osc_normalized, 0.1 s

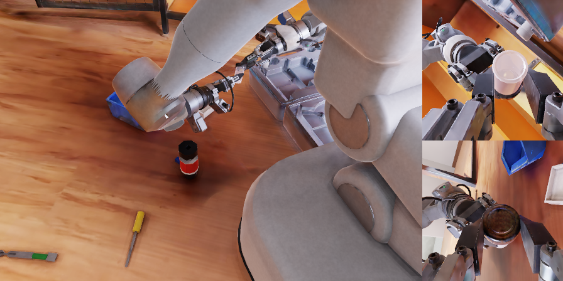R 463 26 174, -8 96 -28, 39 -22 -89, 33. L 439 46 159, 37 -92 -10, 67 34 -66, 25. Camera -350 484 867, 60 -26 -75, -40 -92 0

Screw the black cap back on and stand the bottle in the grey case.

[0.000, 0.000, 0.000, 0.000, 0.000, 0.000, 1.00, -0.007, 0.003, -0.004, 0.000, 0.000, 0.000, 1.00]
